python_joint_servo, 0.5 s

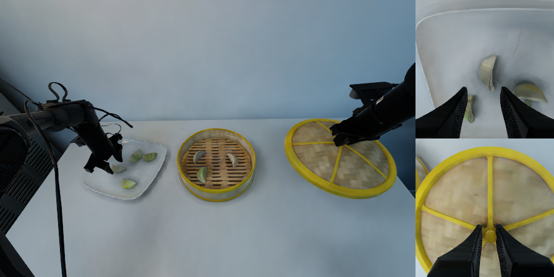R joints -6 85 -70 4 61 -13, 333 -316 194, 31 4 -95, 10 -100 -1, 18. L joints 9 115 -79 -3 58 -60, 378 347 55, 0 0 -100, 94 -33 0, 43. Camera 17 15 549, 69 3 -73, -1 -100 -4
right.servo_j([-0.113, 1.483, -1.213, 0.071, 1.067, -0.233])
right.gripper.move(0.018)
left.servo_j([0.162, 2.005, -1.373, -0.058, 1.010, -1.053])
left.gripper.move(0.043)

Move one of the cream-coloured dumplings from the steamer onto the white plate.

right.gripper.move(0.000)
left.servo_j([0.086, 1.867, -1.254, -0.058, 1.033, -1.041])
left.gripper.move(0.046)
